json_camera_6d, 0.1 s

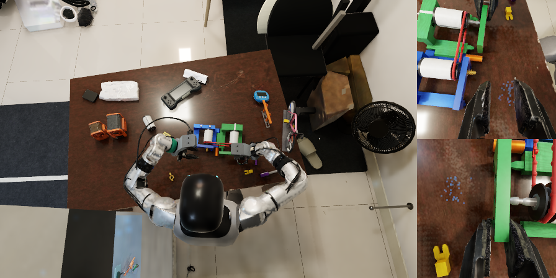R 141 72 1063, -54 20 82, 9 -95 30, 12. L -53 62 967, 77 30 57, -8 93 -37, 27. Camera 1078, -1 -31 -95
{"right": {"position": [0.141, 0.072, 1.063], "rotation": [-0.839, -0.236, -0.490, 0.094, -0.950, 0.297], "gripper": 0.012}, "left": {"position": [-0.053, 0.062, 0.967], "rotation": [0.636, -0.237, -0.735, -0.084, 0.925, -0.370], "gripper": 0.027}}

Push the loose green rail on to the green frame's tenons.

{"right": {"position": [0.141, 0.069, 1.064], "rotation": [-0.836, -0.240, -0.493, 0.094, -0.949, 0.301], "gripper": 0.000}, "left": {"position": [-0.053, 0.062, 0.967], "rotation": [0.637, -0.237, -0.734, -0.083, 0.925, -0.371], "gripper": 0.027}}
